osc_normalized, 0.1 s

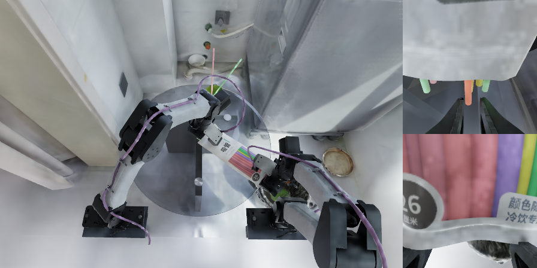R 142 -267 22, 9 11 -99, 81 -59 1, 71. L 337 6 32, 13 17 -98, -85 53 -2, 13. Camera -97 2 859, 45 -1 -89, 1 -100 2

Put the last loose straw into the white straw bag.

[0.000, 0.000, 0.000, 0.000, 0.000, 0.000, -0.57, 0.000, 0.000, 0.000, -0.004, 0.003, -0.001, 0.70]
